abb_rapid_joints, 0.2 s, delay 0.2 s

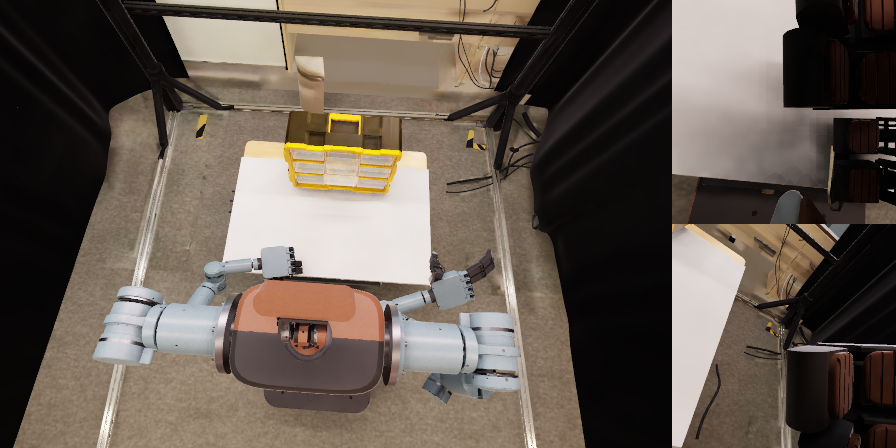R joints 89 -93 33 68 -96 -130 -38, 280 -418 234, 78 1 -63, -1 100 0, 145, tips -79 -43 124, -125 -204 91, -101 -217 86, -14 -82 62, 5 -92 53. L joints -80 -76 -76 69 -107 -66 -48, 245 135 9, 3 10 -99, 56 -82 -7, 19, tips -71 82 101, -69 108 105, -47 119 105, -12 82 60, 8 92 53. Camera -25 -41 1327, 34 1 -94, 7 -100 2
T_ROB_R: MoveAbsJ [88.6,-93.4,33.0,68.2,-96.3,-130.4,-38.0], vmax, fine, tool0;
T_ROB_R: g_MoveTo 144.7;
T_ROB_R: Set_thumb [-78.8,-42.8,123.6];
T_ROB_R: Set_index [-125.4,-203.7,91.4];
T_ROB_R: Set_middle [-100.6,-217.3,86.0];
T_ROB_R: Set_ring [-14.2,-81.7,61.6];
T_ROB_R: Set_little [5.4,-91.8,52.6];
T_ROB_L: MoveAbsJ [-79.5,-76.1,-76.4,69.4,-107.4,-65.8,-47.6], vmax, fine, tool0;
T_ROB_L: g_MoveTo 19.3;
T_ROB_L: Set_thumb [-71.2,81.6,100.6];
T_ROB_L: Set_index [-69.4,108.0,104.5];
T_ROB_L: Set_middle [-47.1,119.4,104.7];
T_ROB_L: Set_ring [-12.0,82.0,60.3];
T_ROB_L: Set_little [8.3,91.7,52.8];

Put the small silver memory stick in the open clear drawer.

T_ROB_R: Set_thumb [-78.6,-42.8,123.6];
T_ROB_R: Set_little [5.5,-91.9,52.8];
T_ROB_L: MoveAbsJ [-79.2,-76.1,-76.4,69.8,-107.4,-65.7,-47.6], vmax, fine, tool0;
T_ROB_L: g_MoveTo 23.6;
T_ROB_L: Set_thumb [-71.2,81.9,100.4];
T_ROB_L: Set_index [-69.4,107.9,104.5];
T_ROB_L: Set_middle [-47.2,119.7,104.8];
T_ROB_L: Set_ring [-12.1,82.3,61.0];
